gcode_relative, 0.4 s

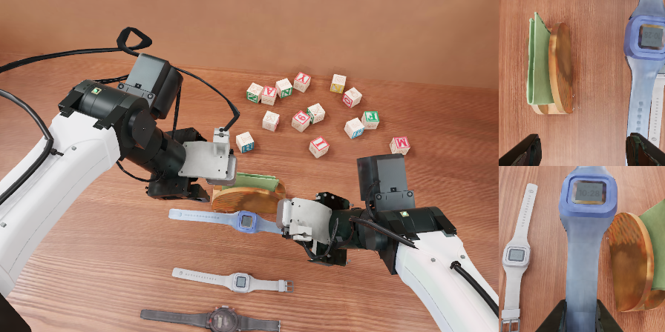R 305 -72 150, 19 70 -69, 97 -2 25, 16. L 350 74 199, 11 -47 -88, -99 0 -13, 48. Camera 40 -17 805, 50 3 -87, 10 -99 2

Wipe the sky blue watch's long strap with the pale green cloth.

T1 G91 G1 X0.0 Y0.0 Z0.0 A0.0 B0.0 C0.0 S0.0
T2 G91 G1 X28.6 Y-19.5 Z-15.4 A1.8 B3.4 C0.5 S48.2
